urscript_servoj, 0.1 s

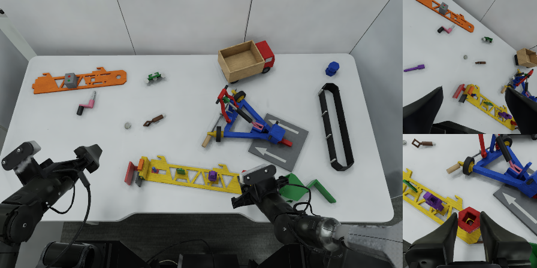R joints 66 84 -15 66 -31 -33, 205 -110 89, 66 31 -68, 41 -91 -1, 30. L joints -4 36 -37 -5 51 -34, 197 272 259, 69 -11 -72, 34 -83 45, 90. Camera 2 -3 847, 40 2 -92, 1 -100 -2
servoj([1.1505, 1.4744, -0.2535, 1.1565, -0.5485, -0.5752]) # right
rq_move(178) # right
servoj([-0.0654, 0.6229, -0.6475, -0.0804, 0.8859, -0.6021]) # left
rq_move(26) # left

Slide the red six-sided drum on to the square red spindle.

servoj([1.1421, 1.4913, -0.2602, 1.1421, -0.5427, -0.5710]) # right
rq_move(255) # right
rq_move(24) # left
